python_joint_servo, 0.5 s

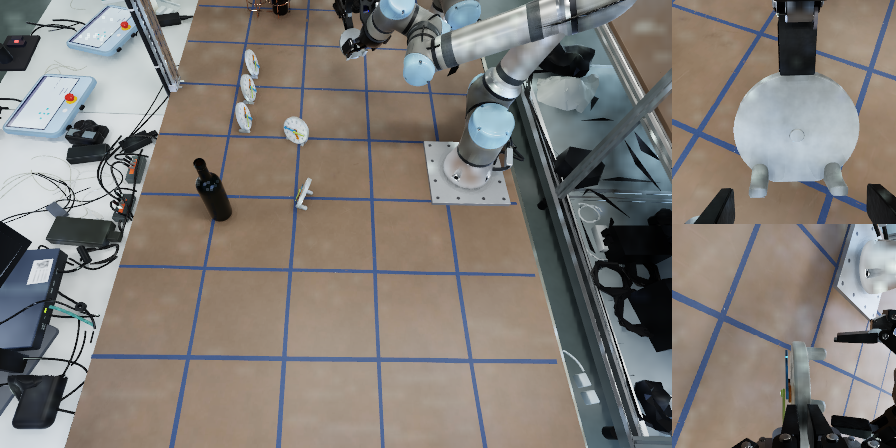R joints 94 -87 109 -95 -50 152, 397 -36 233, -29 63 -72, -32 65 69, 10. L joints -102 -77 -136 -36 64 47, 360 41 197, 23 -49 -84, -90 -43 0, 88. Camera 449 1126 1008, -3 -48 -88, -100 -2 4
right.servo_j([1.636, -1.512, 1.911, -1.666, -0.879, 2.646])
right.gripper.move(0.010)
left.servo_j([-1.788, -1.352, -2.368, -0.621, 1.121, 0.821])
left.gripper.move(0.088)

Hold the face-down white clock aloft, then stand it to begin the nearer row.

right.servo_j([1.636, -1.512, 1.911, -1.668, -0.879, 2.646])
right.gripper.move(0.000)
left.servo_j([-1.743, -1.258, -2.348, -0.753, 1.101, 0.867])
